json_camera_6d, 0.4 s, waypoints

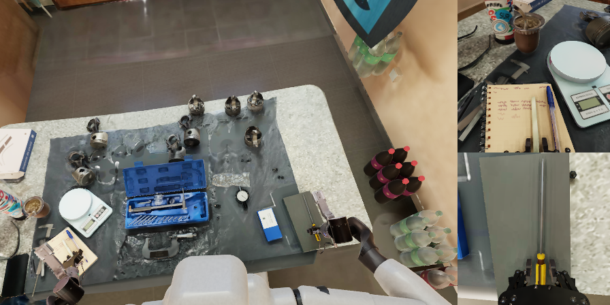R 362 318 1189, -3 24 97, 98 -19 8, 29. L -649 429 1181, -45 -16 88, 75 -60 28, 18. Camera 1264, -2 -45 -89
{"right": {"position": [0.362, 0.318, 1.189], "rotation": [-0.206, -0.951, 0.231, 0.978, -0.192, 0.079], "gripper": 0.029}, "left": {"position": [-0.649, 0.429, 1.181], "rotation": [-0.478, -0.788, -0.389, 0.752, -0.596, 0.282], "gripper": 0.018}}

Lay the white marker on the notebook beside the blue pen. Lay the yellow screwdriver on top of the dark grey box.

{"right": {"position": [0.352, 0.306, 1.163], "rotation": [-0.203, -0.952, 0.228, 0.978, -0.190, 0.082], "gripper": 0.022}, "left": {"position": [-0.639, 0.409, 1.153], "rotation": [-0.473, -0.794, -0.382, 0.759, -0.587, 0.280], "gripper": 0.019}}
